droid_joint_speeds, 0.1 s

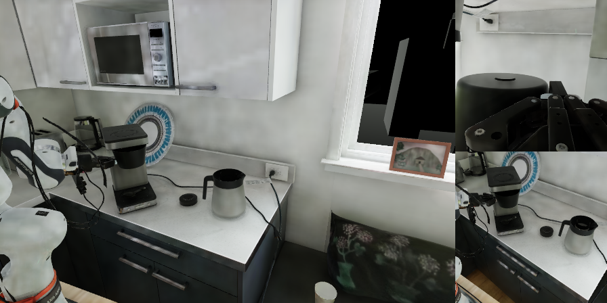R joints 20 -16 18 -153 -96 115 136, 493 114 230, 83 -53 -18, 53 85 -3, 1. Camera -294 -694 649, 87 33 -35, 35 -94 -2

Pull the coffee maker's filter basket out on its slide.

[0.00, -0.06, -0.03, -0.04, 0.02, 0.07, -0.03, 1.00]
